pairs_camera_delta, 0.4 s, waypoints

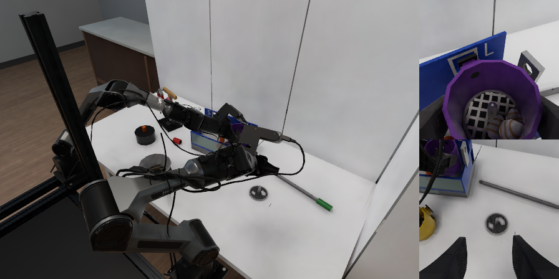R 115 65 741, 30 9 95, 92 25 -31, 44. L 108 -27 1038, 73 19 66, 48 55 -69, 78. Camera 764, 0 -78 -63

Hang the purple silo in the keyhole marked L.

R: position x=+0 y=+0 z=+0 rotation rx=+0.0 ry=-0.1 rz=+0.1 grip=+1 | L: position x=-1 y=+3 z=+5 rotation rx=+0.1 ry=-0.5 rz=+0.4 grip=-41
